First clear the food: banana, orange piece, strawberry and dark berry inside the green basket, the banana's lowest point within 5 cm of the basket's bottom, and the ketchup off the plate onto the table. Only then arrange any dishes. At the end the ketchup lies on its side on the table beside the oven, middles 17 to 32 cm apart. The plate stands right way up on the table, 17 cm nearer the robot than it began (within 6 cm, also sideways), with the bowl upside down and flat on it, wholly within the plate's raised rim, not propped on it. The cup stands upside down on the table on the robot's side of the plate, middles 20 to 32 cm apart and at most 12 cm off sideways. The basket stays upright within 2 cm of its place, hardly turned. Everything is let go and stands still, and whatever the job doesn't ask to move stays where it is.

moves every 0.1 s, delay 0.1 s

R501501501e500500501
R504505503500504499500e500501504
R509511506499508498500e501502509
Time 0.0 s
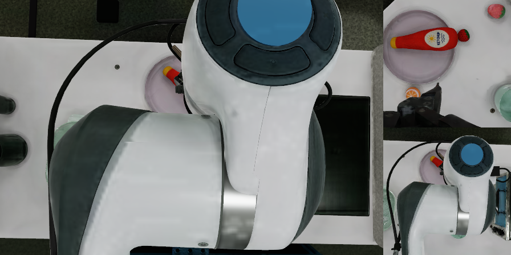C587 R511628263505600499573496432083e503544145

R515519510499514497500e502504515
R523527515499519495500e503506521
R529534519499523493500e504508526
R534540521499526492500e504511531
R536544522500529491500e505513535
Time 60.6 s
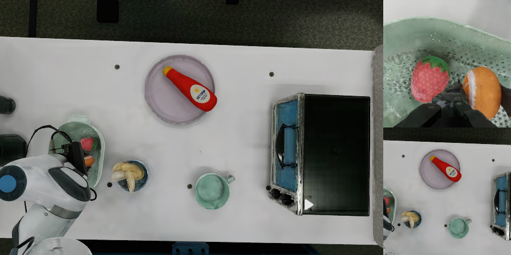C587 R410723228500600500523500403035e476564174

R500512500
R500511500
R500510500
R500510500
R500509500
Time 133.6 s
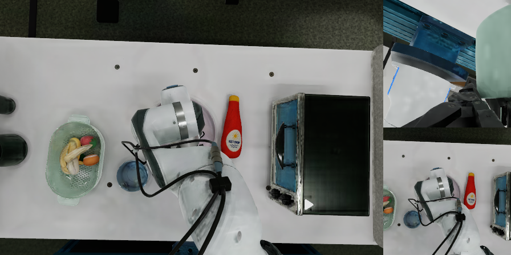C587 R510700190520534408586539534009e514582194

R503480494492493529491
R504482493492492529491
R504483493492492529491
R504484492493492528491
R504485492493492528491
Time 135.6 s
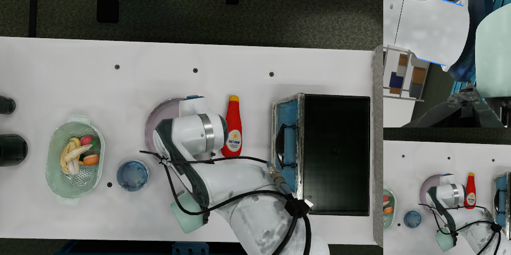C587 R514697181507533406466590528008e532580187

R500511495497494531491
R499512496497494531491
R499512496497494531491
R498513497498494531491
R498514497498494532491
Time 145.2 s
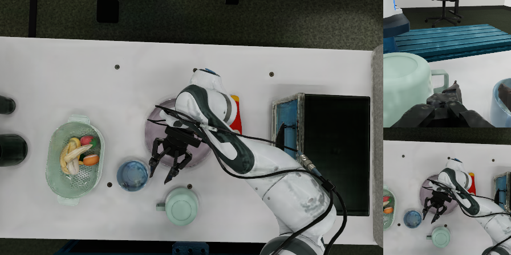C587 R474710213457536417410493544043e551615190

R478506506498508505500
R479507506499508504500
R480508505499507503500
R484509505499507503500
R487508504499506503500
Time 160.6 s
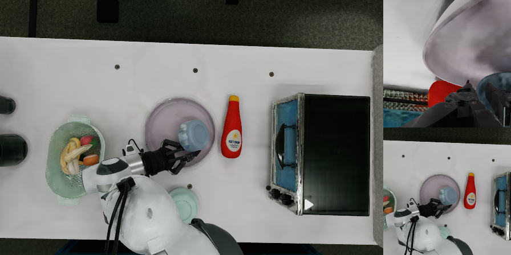C587 R512726240586544525469508595013e495587197

R500498500500500500530
R500498500500500500530
R500498500500500500521
R500498500500500500509
R500498500
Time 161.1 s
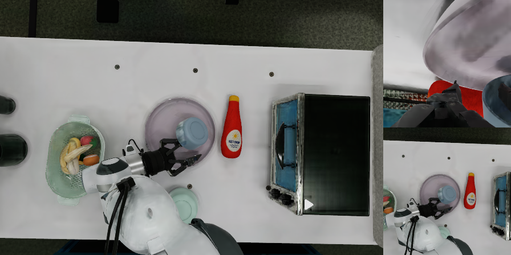C587 R512726240586544525469508595044e495587197

R500498500
R500498500
hold
hold
hold
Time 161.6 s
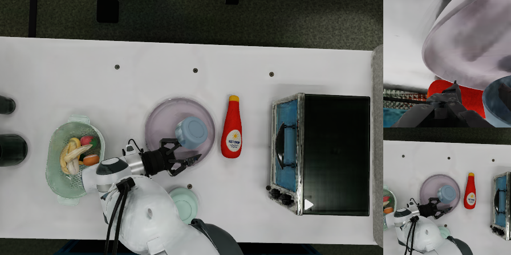C587 R512725240586544525469508595044e495587197

hold
R497505497
R493509496500500501500
R484511494499500504500
R477512492498500506500
R470512489498501509500
R469511487497502511500
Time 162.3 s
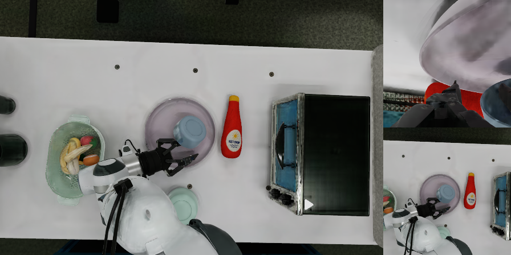C587 R506726240584547526467507594044e495587197

R468508486497502511500
R470505486497502511500
R470501486497502509500
R470498485497502507500
R467488484498502505500
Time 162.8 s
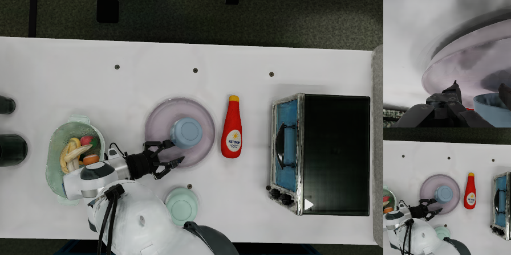C587 R494727237579556525466506594044e494584195

R463478484498502503500
R462461485
R463445487
R474455492e486471479
R487470496e489479484
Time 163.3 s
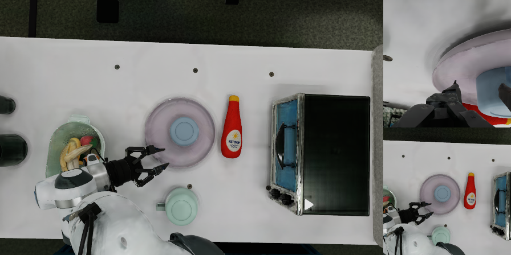C587 R479715232577560523467507594044e491579192

R498487497
R505498496
R506503495
R506504495
R502503496
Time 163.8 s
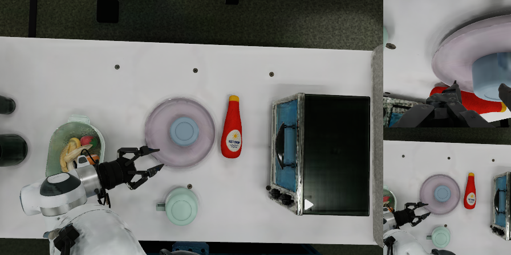C587 R479712232578559523467506594044e489575189

R499502497
R496501499
R496501500
R497501501
R499501502
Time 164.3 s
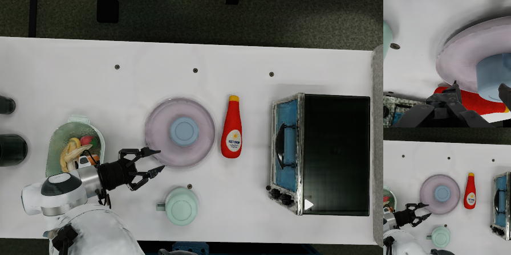C587 R479712231578558523467507594044e489575189

hold
hold
hold
hold
hold
hold
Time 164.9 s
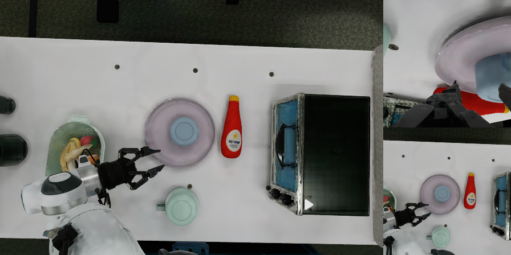C587 R479712232578559522468507594044e489575189

hold
hold
hold
hold
hold
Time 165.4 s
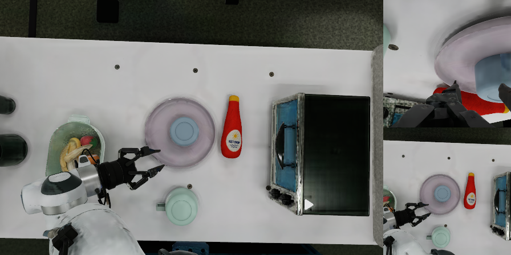C587 R479712232578559522468507594044e489575189

hold
hold
hold
hold
hold
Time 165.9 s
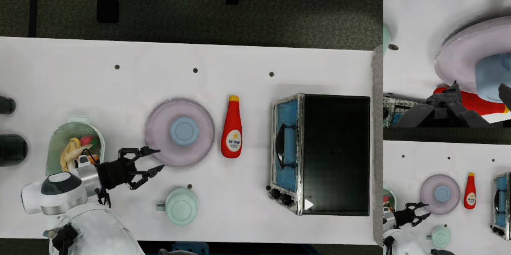C587 R479712232578559522468507594044e489575189

done
